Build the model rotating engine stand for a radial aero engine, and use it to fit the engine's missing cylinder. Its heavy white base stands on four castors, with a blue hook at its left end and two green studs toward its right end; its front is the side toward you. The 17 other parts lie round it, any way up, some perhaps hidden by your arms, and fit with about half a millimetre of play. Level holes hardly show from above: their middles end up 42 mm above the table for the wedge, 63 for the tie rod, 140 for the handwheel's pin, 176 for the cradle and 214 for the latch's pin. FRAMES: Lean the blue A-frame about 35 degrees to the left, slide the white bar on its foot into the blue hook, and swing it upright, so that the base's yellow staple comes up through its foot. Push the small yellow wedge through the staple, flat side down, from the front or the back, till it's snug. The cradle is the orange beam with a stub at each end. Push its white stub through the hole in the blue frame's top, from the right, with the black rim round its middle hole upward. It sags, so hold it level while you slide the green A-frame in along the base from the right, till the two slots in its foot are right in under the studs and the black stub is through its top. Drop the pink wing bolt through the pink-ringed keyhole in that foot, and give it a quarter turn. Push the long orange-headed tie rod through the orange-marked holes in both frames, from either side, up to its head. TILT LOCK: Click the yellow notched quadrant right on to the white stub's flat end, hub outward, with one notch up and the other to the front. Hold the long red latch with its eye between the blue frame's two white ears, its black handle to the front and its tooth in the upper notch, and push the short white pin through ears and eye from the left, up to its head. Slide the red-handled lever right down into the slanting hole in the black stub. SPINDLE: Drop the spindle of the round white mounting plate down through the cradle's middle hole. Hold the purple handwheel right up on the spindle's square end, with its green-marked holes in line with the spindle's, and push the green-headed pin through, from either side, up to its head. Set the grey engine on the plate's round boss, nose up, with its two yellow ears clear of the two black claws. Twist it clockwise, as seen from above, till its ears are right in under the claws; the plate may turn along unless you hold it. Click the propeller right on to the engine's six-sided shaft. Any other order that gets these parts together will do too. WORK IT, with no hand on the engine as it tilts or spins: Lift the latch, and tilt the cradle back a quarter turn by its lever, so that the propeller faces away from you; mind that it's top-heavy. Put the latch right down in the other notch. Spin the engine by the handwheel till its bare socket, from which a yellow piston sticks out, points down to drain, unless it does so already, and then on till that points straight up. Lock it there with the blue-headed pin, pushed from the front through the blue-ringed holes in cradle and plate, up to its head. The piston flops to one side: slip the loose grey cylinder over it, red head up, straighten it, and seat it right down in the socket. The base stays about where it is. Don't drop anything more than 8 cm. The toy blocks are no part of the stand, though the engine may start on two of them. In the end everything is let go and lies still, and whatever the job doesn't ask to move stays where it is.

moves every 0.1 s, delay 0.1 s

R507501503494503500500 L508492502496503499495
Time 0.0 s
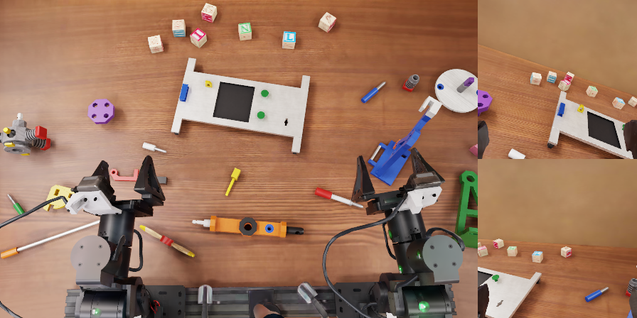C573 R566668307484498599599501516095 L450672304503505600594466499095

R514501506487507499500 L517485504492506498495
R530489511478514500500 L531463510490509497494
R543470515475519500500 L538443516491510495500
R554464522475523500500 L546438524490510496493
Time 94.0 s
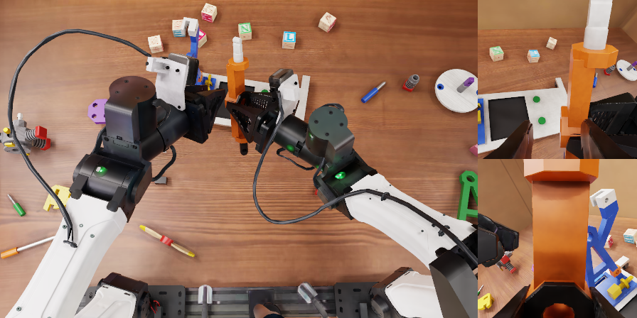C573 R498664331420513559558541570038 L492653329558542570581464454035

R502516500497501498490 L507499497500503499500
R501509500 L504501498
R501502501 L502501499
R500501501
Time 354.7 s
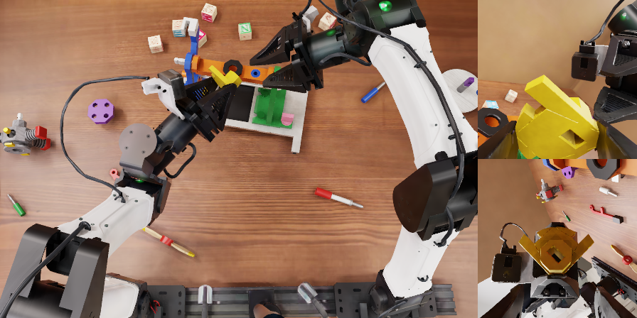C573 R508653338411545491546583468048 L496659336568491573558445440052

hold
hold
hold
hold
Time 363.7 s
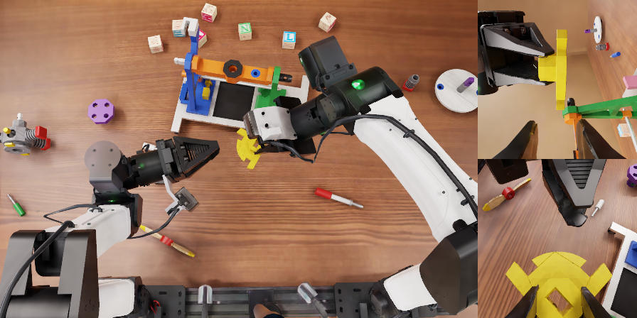C573 R507672311428569488472488595028 L491673310596500529496599511028

R500501492 L500500504
R500501496 L500499503
R500502499 L500499502
hold
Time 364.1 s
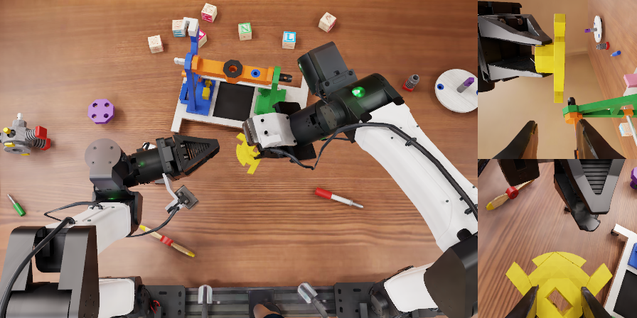C573 R507672309429570488471487595028 L491673311596500528496599513028

hold
hold
hold
hold
L505501502
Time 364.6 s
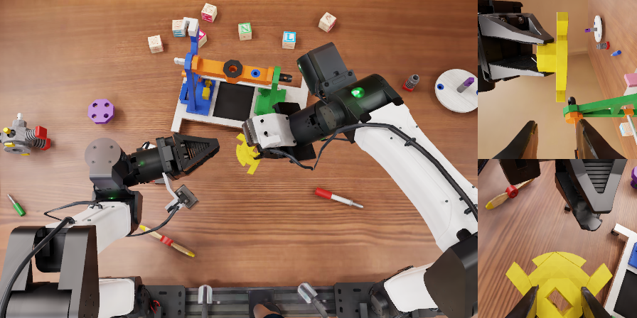C573 R507672309429570488471486595028 L491673311596500528496599513028

L509501503
L512501504
L514499505
L514499506
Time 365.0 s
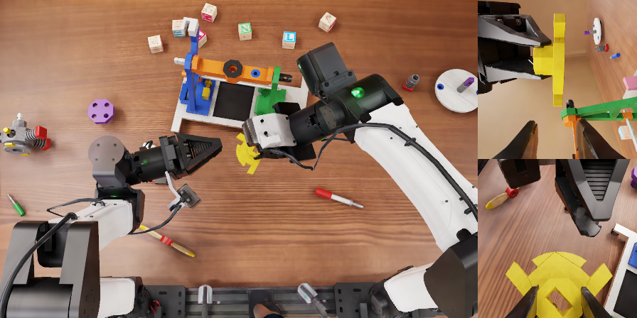C573 R507672309429570488471486595028 L494674312596501527496599512028

L514499507500497500500
L514500507500497500500
L514499507500497500500
L510499506500497500500
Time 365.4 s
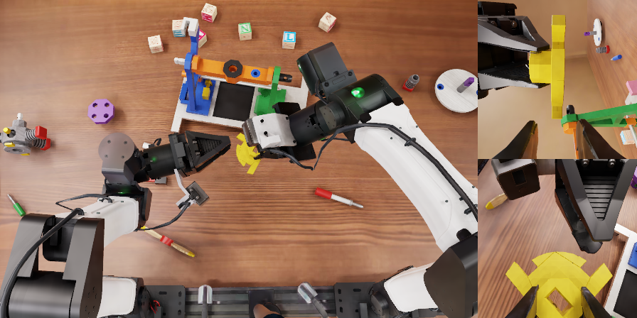C573 R507672309429570488471486595028 L497674313596501527496599512028

L509499505
L510500505
L512500505
L512499505
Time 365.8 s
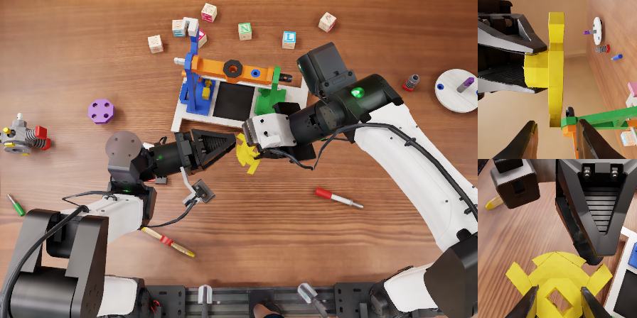C573 R507672309429570488471486595028 L500674314596501528495599512028

L511498505
L509498504
L506498503
L505499502
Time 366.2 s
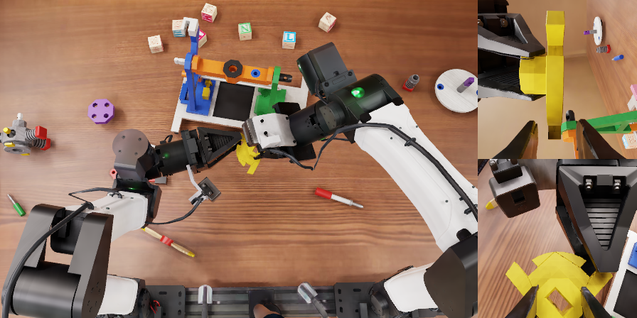C573 R507672309429570488471486595028 L502674315596501528495599512028

L504499501
L504499501
L504498501
L503499501
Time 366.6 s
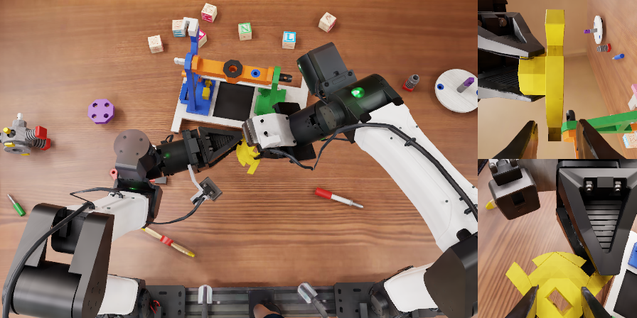C573 R507672309429570488471486595028 L502674315596501529495599513028

hold
hold
hold
hold
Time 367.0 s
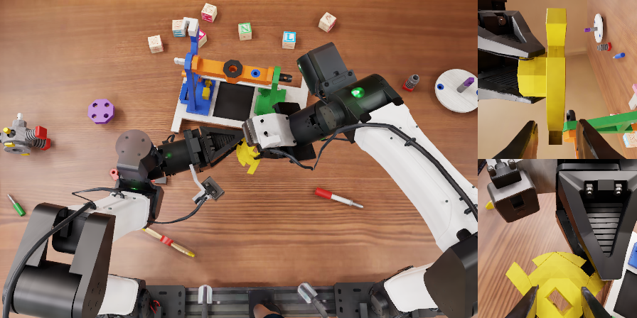C573 R507672309429570488471486595028 L503674316596501530495599512028

L500499498499501499471
L501498498500501499471
L501500498499501499492
L501500498499501499492
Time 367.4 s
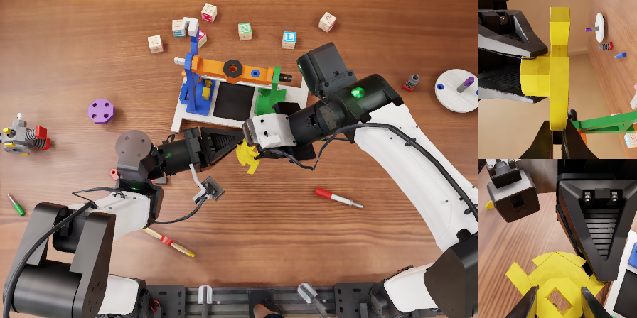C573 R507672309429570489471486595028 L503674316596500530496599513008

L500500497499501499492
L500500497
L500500497
L500500497
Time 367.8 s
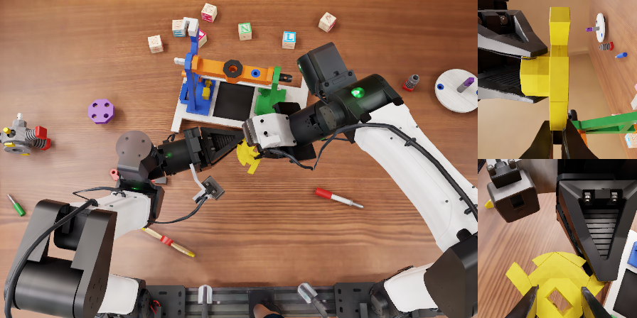C573 R507672309429570489471486595028 L503674316596500529496599513008

L500500497
L500500498
hold
hold
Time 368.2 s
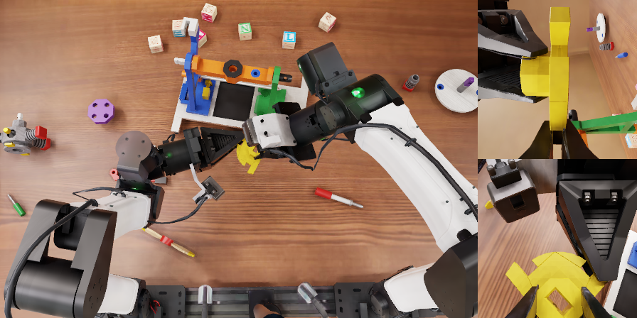C573 R507672309429570489471486595028 L503674316596500529496599513008

R500500499499500500514
R500500499499500500512
R500500500500500500508
hold
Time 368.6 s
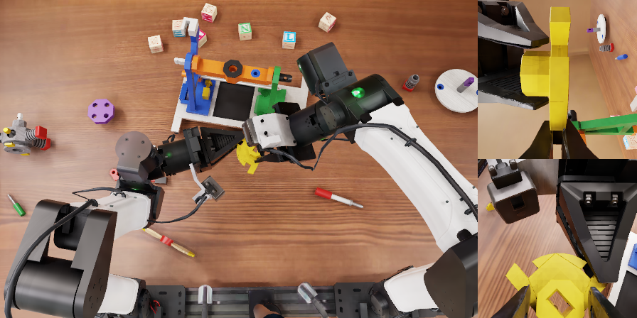C573 R507672309429569488471487595039 L503674316596500529497599510008

hold
hold
R507495502
R514489503499501499500
R519481505
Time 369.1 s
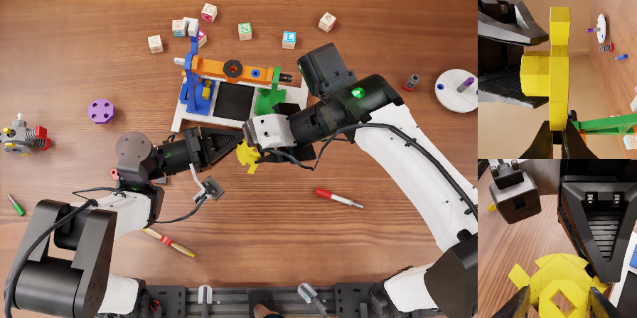C573 R508672307430570486471490595040 L503674315596500528497599511008

R521474511504500502500
R518477512505500503500 L498500502
R514480511506499503500 L498500502
R509486508505499502500 L498500502
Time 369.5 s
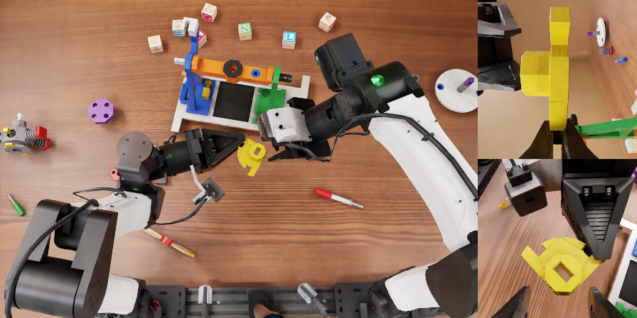C573 R514666308430570486472491596039 L503674315596500528497599512008

R505489508505499502500 L499499502
R503492507504500501500 L499499502
R503493507503500501500
R504494507503500501500
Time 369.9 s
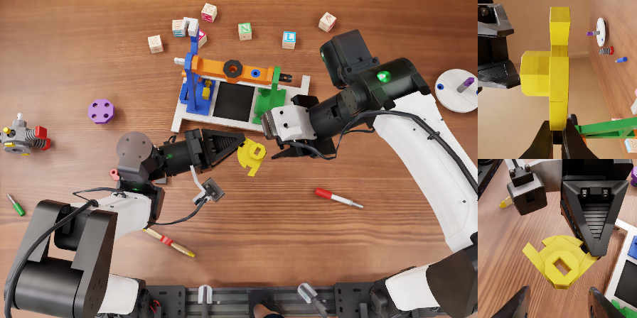C573 R514665308430570486471490595039 L503674315596500528497599512008

R503494507503500501500
R503496505
R501498503
R501500502
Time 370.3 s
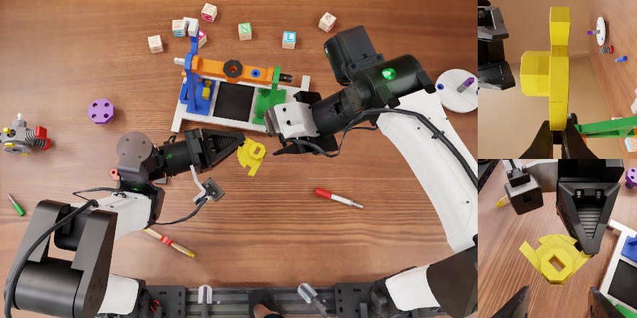C573 R515664310429569488471487595039 L503674315596500528497599512008

hold
hold
hold
hold
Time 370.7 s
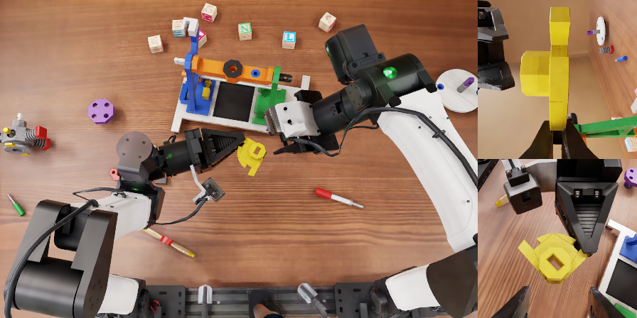C573 R515664310429569488471487595039 L503674315596500528497599512008

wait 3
R511497504500505498500 L497496509493496499492
R521494507499509497500 L494493518486492498492
R537494514499522493500 L487482529476485495492
R548496519500531490500 L481473538469479493492
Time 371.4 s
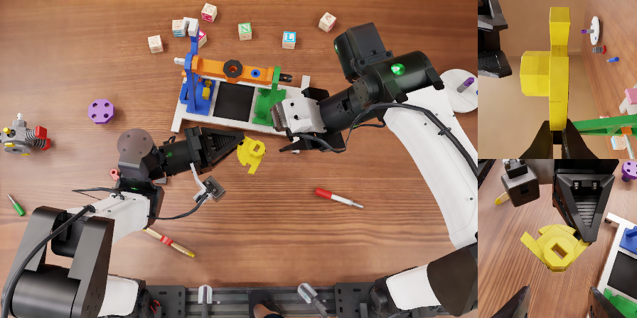C573 R520663313429570492479490597039 L502674318594505533496600495008

R557498517498541488500 L471469539463474490492
R561505513496547488500 L465468538460470487492
R563510510494552490500 L459474534459467485492
R565511508493555492500 L455478532459465484492
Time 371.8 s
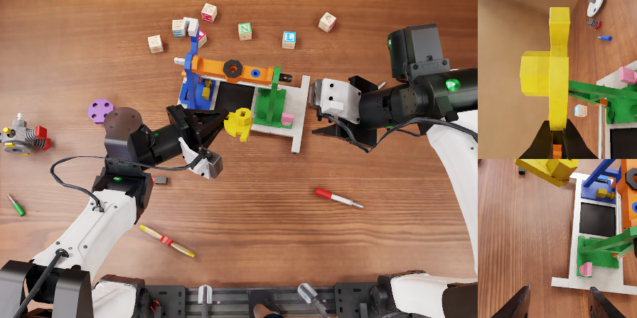C573 R538661320439576523520487597039 L493668327582519554511587452008

R566509505494556496500 L451485531461463483492
R566508503496557499500 L449488531463462482492
R566507499498558502500 L447494531465460482492
R566506496500558504500 L446497531467459482492
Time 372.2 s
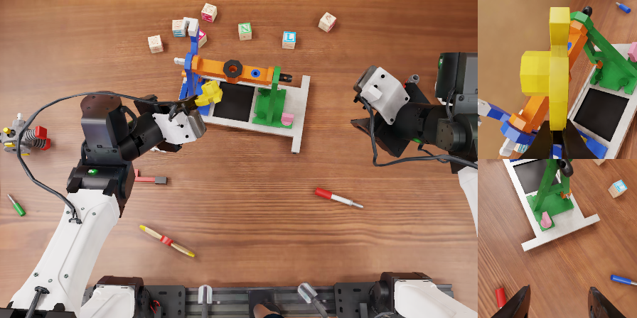C573 R558661323461576552568486572039 L478668334562538569545555430008

R566505493502558507500 L447501531470459482492
R567505490504558508500 L449508532471459483492
R565505488506556510500 L454514531474461484492
R563505487509555511500 L458515530478462486492
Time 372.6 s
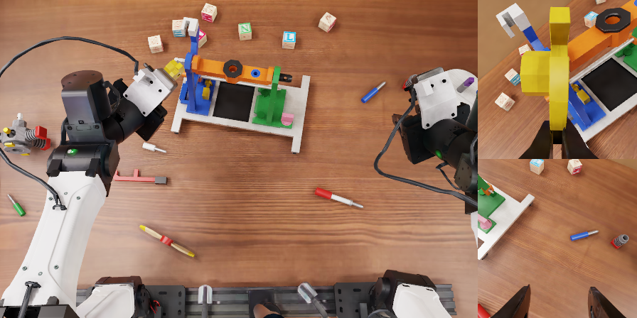C573 R578660322489570571596490525039 L463671341539555574578523442008

R556507489509548510500 L467517529481464487492
R549510490508542509500 L474520529482465489492
R537513496505530507500 L493518524486470491492
R527515500503522505500 L511515519489475493492
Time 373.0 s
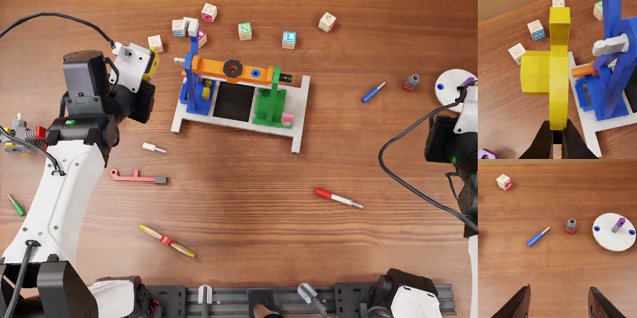C573 R592661321513562577599499485039 L454678348519568571595505470008

R517512499502514502500 L522507512495484495492
R512512497500510501500 L521501509498489497492
R509509496499507500500 L516499506500492498492
R508507496500506500500 L516498506501495499492
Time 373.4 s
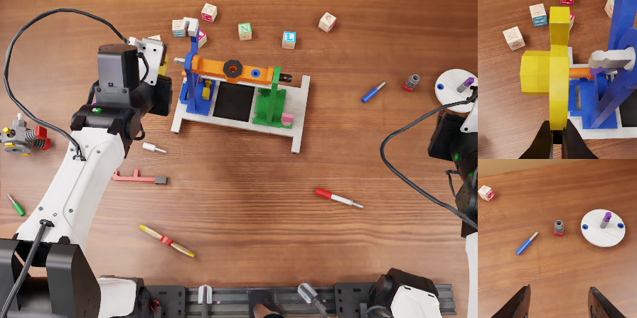C573 R594662322517561577597501478039 L462681349514572568598500480008

R507507496500506499500 L510498506501497499492
R507507497500506499500 L506498507
R505505496499505499500 L503498507
R503501498 L503498507
